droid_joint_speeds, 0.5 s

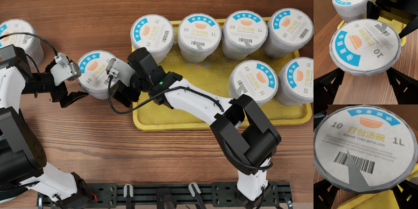R joints 43 115 73 -3 -20 -17, 345 143 102, 27 71 -65, 93 -37 -2, 93. L joints 22 103 69 -55 48 92, 342 259 126, 30 -68 -67, -93 -36 -5, 94. Camera 19 16 897, 30 1 -95, -1 -100 -1

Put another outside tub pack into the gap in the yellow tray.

[-0.01, -0.14, -0.06, -0.07, 0.01, 0.02, 0.00, -0.04, -0.06, 0.05, -0.08, 0.00, -0.02, 0.00]
